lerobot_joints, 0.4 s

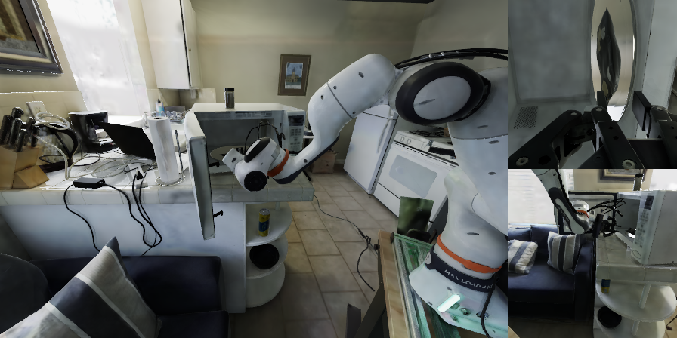R joints 18 32 -12 -102 -106 128 46, 784 -61 669, 69 -70 -18, -13 13 -98, 30. Camera 323 587 982, 45 -79 -41, -86 -50 2
{"j1.pos": 18.0, "j2.pos": 32.2, "j3.pos": -12.4, "j4.pos": -102.0, "j5.pos": -105.6, "j6.pos": 128.0, "j7.pos": 46.4, "grip.pos": 35}

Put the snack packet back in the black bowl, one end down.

{"j1.pos": 17.1, "j2.pos": 33.3, "j3.pos": -13.1, "j4.pos": -100.4, "j5.pos": -105.9, "j6.pos": 129.7, "j7.pos": 46.3, "grip.pos": 35}
